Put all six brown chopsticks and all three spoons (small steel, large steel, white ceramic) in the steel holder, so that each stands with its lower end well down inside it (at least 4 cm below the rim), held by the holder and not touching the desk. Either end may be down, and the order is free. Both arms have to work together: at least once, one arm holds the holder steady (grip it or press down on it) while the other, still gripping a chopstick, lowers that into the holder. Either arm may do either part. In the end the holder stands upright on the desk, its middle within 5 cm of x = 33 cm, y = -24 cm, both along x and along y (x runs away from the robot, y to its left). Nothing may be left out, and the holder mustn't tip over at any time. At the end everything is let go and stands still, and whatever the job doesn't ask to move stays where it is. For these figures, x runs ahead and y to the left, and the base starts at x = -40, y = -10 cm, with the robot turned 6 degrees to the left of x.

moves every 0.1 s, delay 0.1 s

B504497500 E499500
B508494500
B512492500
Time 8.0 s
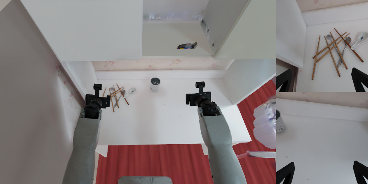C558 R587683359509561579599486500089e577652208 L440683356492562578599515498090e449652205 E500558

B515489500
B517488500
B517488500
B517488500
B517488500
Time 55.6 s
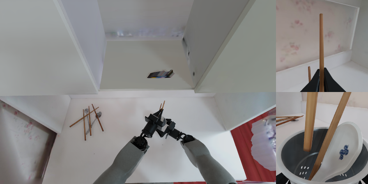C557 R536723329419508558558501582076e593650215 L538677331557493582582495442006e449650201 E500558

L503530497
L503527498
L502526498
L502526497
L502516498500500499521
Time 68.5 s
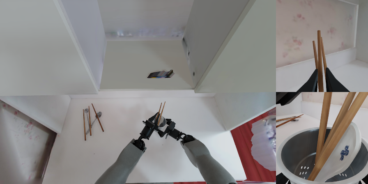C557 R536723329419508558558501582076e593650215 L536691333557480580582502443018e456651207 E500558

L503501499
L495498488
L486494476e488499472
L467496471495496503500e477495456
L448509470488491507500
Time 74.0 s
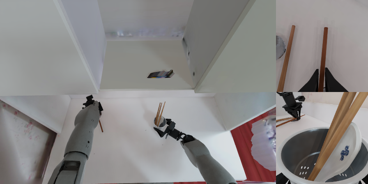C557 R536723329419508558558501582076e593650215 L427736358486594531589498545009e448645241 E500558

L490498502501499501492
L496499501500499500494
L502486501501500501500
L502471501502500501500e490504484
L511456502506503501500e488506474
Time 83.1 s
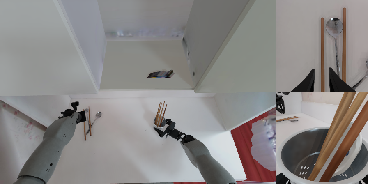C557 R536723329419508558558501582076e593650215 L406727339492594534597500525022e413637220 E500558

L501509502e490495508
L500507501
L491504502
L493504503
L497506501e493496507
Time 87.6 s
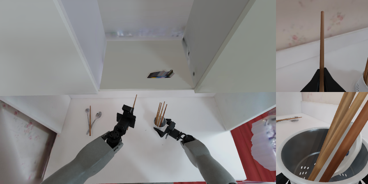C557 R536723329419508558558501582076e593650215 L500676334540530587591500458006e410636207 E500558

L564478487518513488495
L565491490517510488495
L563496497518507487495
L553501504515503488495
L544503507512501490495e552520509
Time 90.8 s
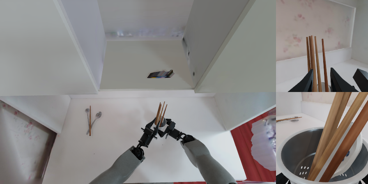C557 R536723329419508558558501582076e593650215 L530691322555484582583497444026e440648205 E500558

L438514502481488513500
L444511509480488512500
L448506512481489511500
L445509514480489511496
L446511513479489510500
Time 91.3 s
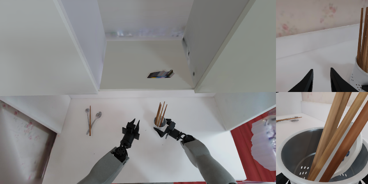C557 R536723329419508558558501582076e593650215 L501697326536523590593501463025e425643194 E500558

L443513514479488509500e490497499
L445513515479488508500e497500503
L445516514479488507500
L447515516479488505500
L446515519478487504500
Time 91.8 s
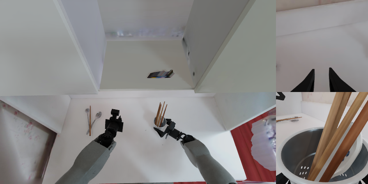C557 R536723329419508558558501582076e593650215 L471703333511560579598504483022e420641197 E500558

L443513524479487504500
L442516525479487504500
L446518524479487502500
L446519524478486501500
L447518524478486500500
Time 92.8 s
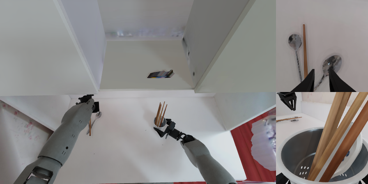C557 R536723329419508558558501582076e593650215 L424722352488596525598508517022e421638235 E500558

L483506504
hold
L504503498
L504503498
L503502499
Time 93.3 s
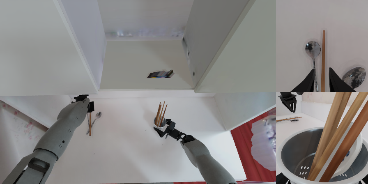C557 R536723329419508558558501582076e593650215 L415725354485596522597511520022e418635240 E500558

L502502499
L501502499
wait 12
L501504498
L501506496
L501508495
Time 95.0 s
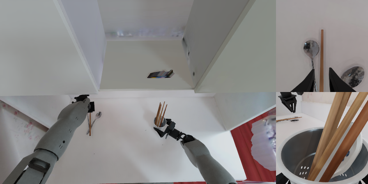C557 R536723329419508558558501582076e593650215 L416725353486596522598510519022e418635240 E500558

L501507497500501500500e487493503
L500507499e485491506
L495504502
L483498508502498502500
L488501506
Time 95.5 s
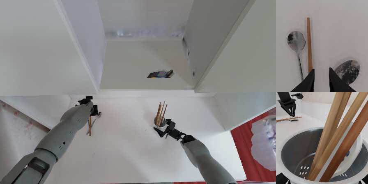C557 R536723329419508558558501582076e593650215 L420730350488597521598509517022e416634240 E500558

L496505503e492493508
L497507501e491492509
L493503503
L488501507
L491502506
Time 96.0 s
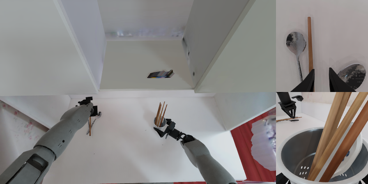C557 R536723329419508558558501582076e593650215 L420733350488597521598509517022e414632242 E500558

L495505503
L497506502e495495508
L497504502e493493508
L495501505
L492500506
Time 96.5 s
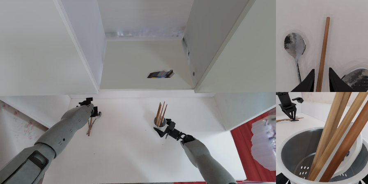C557 R536723329419508558558501582076e593650215 L419736351487597522598509516022e413630245 E500558

L492503503
L496503502
L497504502
L496505502e496495507
L500500500500500500500
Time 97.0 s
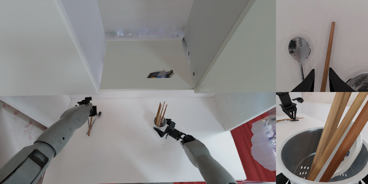C557 R536723329419508558558501582076e593650215 L418736351487597521598509517022e413630246 E500558

L500500500
L500502498
L499502499
L498502499
L498502499499500501487
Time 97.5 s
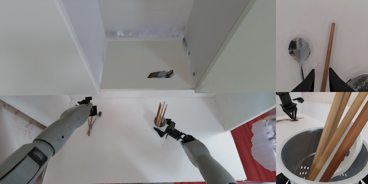C557 R536723329419508558558501582076e593650215 L418736352487597522598509517022e412628247 E500558

L498503499499500501487
L499502500500500500486
L499502500500500500493
L499501500500500500495e495496504
L499501500500500500495e494495505
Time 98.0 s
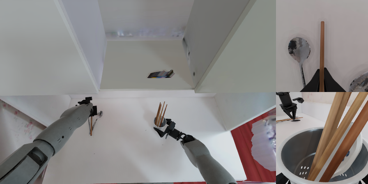C557 R536723329419508558558501582076e593650215 L418736352487597521598510517006e411628247 E500558

L502486502501500500495
L502471501502500500495
L514458500505503500495
L515450502508504501495
L530454500511506500495
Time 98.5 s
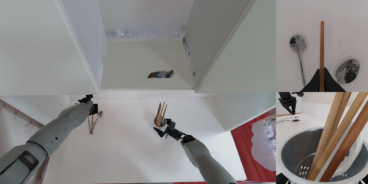C557 R536723329419508558558501582076e593650215 L423724352488596526598509515006e405626244 E500558

L544461497512508499495
L555468494513511499495
L561472492514512498495
L562473491515511497495
L562472490515511496495
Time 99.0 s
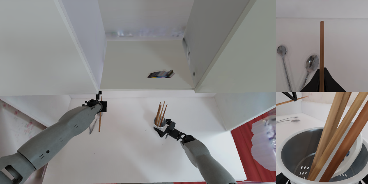C557 R536723329419508558558501582076e593650215 L446705352495587550600505502006e398623236 E500558

L558472489514511496495
L558472487514511496495
L559471486515511495495
L560471484515511494495e505509487
L560472481515511493495e508511485
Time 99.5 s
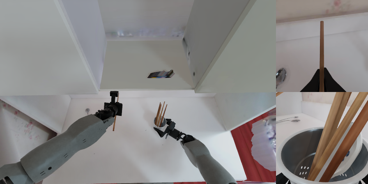C557 R536723329419508558558501582076e593650215 L474689347512570571599501483006e398625231 E500558

L561474478515511491495
L564474476514512490495
L562473476514512490495
L559472477516512489495
L560471476516512487495e515514489
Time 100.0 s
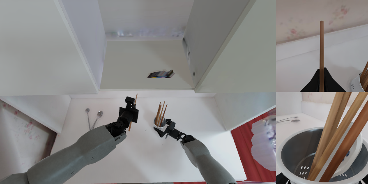C557 R536723329419508558558501582076e593650215 L502674338535545582593495463006e402629225 E500558

L559474477516511486495e521518489
L561479475515511484495
L557486489517508484495
L550495504518505485495
L538504515514501488495
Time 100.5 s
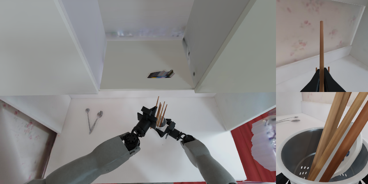C557 R536723329419508558558501582076e593650215 L530662329557506582582488444006e413636222 E500558

L531505519512499490495e545521509
L517503514506498494495e528513505
L510501504501500497495
L504500498
L500502499
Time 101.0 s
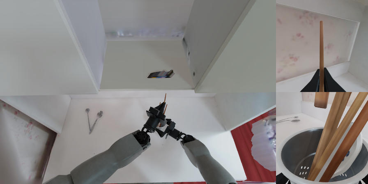C557 R536723329419508558558501582076e593650215 L540662335556488582581486443006e427643225 E500558

L499502500
hold
hold
hold
hold
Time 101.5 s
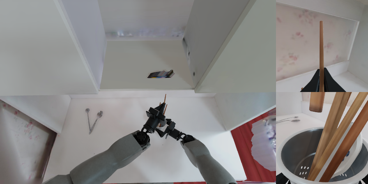C557 R536723329419508558558501582076e593650215 L540663335556489582581486443006e427643225 E500558

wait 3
L499512500501500500506
L499523501
L500536499
L502541495
L506537492
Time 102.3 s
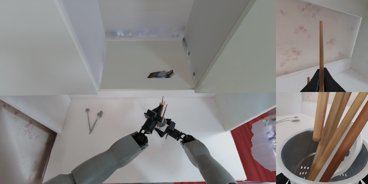C557 R536723329419508558558501582076e593650215 L538672336556488582581487443007e429644225 E500558

L506535492e520509491
L505532493e520509491
L505531492
L504528493
L504527494
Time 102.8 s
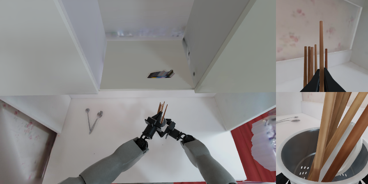C557 R536723329419508558558501582076e593650215 L539687333556488582581487443007e436647223 E500558

L503517497500500499521
L503509499500500499521e511505494
L502503499500500499514e508504493
L503502498
L496499485
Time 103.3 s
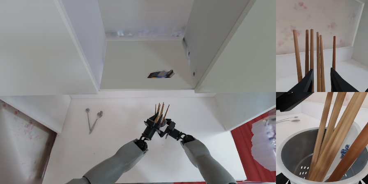C557 R536723329419508558558501582076e593650215 L538693333555488582581487443026e439648221 E500558

L488495473
L469496467496498503500
L448505468492495507500e455488459
L435512484487492511505e454485465
L430515500483489512505
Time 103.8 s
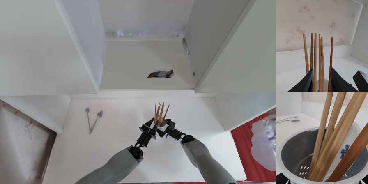C557 R536723329419508558558501582076e593650215 L527690323553496585584486447027e428645211 E500558

L433513508481489512506
L435506513483489511500
L435509513482489510505
L435513511481489509500e478488493
L436515510481489508500e483490493
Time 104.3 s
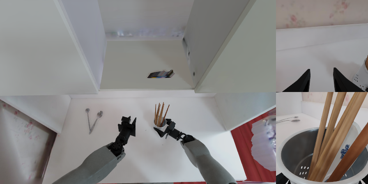C557 R536723329419508558558501582076e593650215 L493697329532533589595490469035e410636206 E500558

L438516510481489507500
L441518509480489506500
L438516514481489505500
L437514518482489504500
L436514521482489504500e500501514
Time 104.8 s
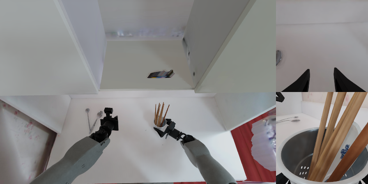C557 R536723329419508558558501582076e593650215 L464705334511565575599493491036e404632207 E500558

L436517519482488503500e505504516
L439520518482488502500
L445521517481489500500
L444519519482488499500
L444518521484488499500
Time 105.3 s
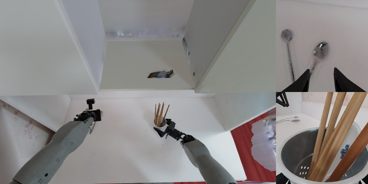C557 R536723329419508558558501582076e593650215 L431714342496587550599498512036e404631217 E500558

L446519521486489499500
L464525516491494499500
L481530510496497499500
L496521503
L504511499e501501504
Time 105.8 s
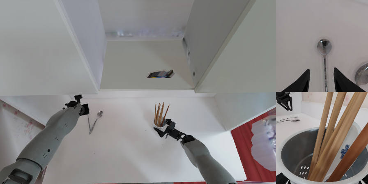C557 R536723329419508558558501582076e593650215 L410724350491594534597501525036e407631231 E500558

L504503501e498499502
L502501501
L498499502
L497499502
hold
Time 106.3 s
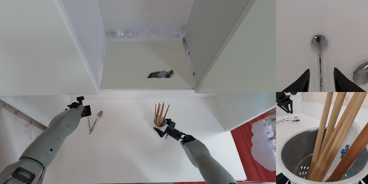C557 R536723329419508558558501582076e593650215 L412726349492594533597499525036e408632232 E500558

hold
hold
L500504499500499500500
L499507500500497500500
L499508500500496499500
L500510499
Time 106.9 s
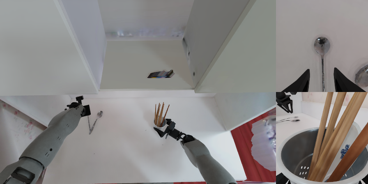C557 R536723329419508558558501582076e593650215 L411726350491594533596500527036e408631233 E500558

L504510499e499499504
L504509500e497498505
L502507501
L498507501
L497507501
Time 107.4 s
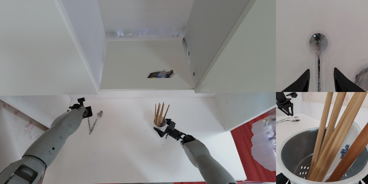C557 R536723329419508558558501582076e593650215 L412730349492594533596499528036e409632234 E500558

L501508500
L501508500
L503509500
L504509500
L505509500e500500505
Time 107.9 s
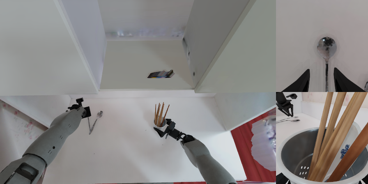C557 R536723329419508558558501582076e593650215 L410733350490594533596500529036e409631235 E500558

L504509501e500499505
L502506502
L499505502
L499505501
L501506500
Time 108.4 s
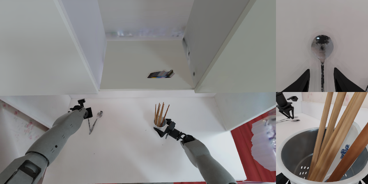C557 R536723329419508558558501582076e593650215 L411736350491594533596499529036e410631237 E500558

L502507500
L500500500
L500500500
hold
L502503498
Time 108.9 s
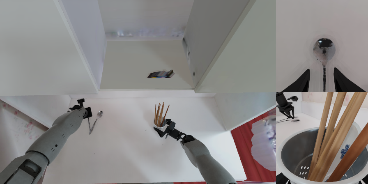C557 R536723329419508558558501582076e593650215 L410736350491594533596499529036e410631238 E500558

L502503498499500500482
L502504498499500500482
L501503499500500500481
L500502500500500500492
L500502499500500500488
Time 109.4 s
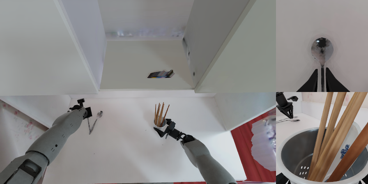C557 R536723329419508558558501582076e593650215 L410736350491594533596499529010e410631238 E500558

L501502500500500500493
L501502500500500500495
L500502499500500500495
L501487500501500500495
L501473500502500500495
L511459500505503501495
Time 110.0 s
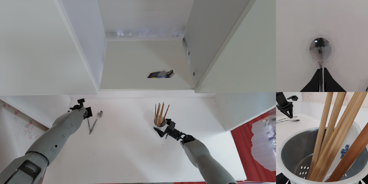C557 R536723329419508558558501582076e593650215 L412733350491594534596499529007e409631236 E500558

L510451500508504503495
L528455498511507503495
L543463496512510503495
L555471494513512503495
L562475493514513502495
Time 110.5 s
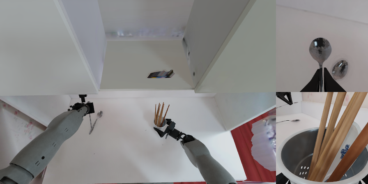C557 R536723329419508558558501582076e593650215 L424711351491586550598499519007e401628226 E500558

L561475493515512501495
L560474493515512501495
L559474491516512500495
L558473491516513499495
L559475488515513498495e506508486
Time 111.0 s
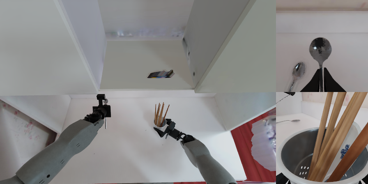C557 R536723329419508558558501582076e593650215 L455698348503569572600499497006e401629219 E500558

L558475487515513498495e509509486
L559477484516512497495
L564476483516514496495
L562476481516514495495
L558474482517514494495
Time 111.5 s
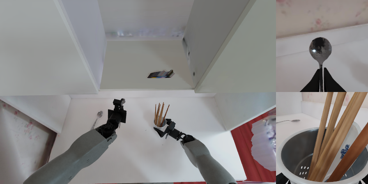C557 R536723329419508558558501582076e593650215 L484685341524546586596500473006e403632214 E500558

L558475480517514492495
L558475480517515492495e516512492
L559477481518514491495e522516493
L562483478517514489495
L563492485517511488495
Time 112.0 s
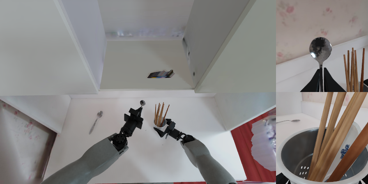C557 R536723329419508558558501582076e593650215 L512671331550513586586500450006e410636212 E500558

L557498495517507488495
L537499502511502491495
L531500505509500493495e536517503
L530502505510500493495
L519509504505500496495
